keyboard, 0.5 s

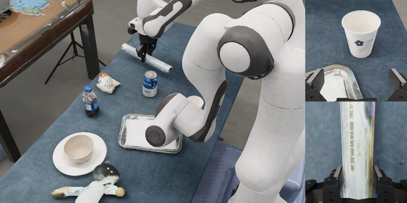R -26 965 1289, -2 100 1, 62 0 78, 37. L 120 958 867, 34 59 73, 90 3 -43, 85. Camera 1035, 0 70 71, 100 0 0

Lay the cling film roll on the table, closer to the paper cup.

R> f1 x37 L> a22 r24 s47 x1
